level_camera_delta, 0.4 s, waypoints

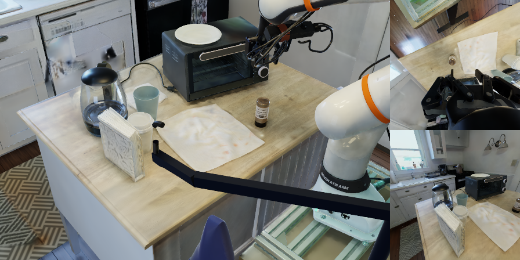R 213 646 1157, -5 99 12, -95 0 -32, 67. Camera 924, 0 62 79, 100 0 0

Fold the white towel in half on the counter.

R470546449497542502490
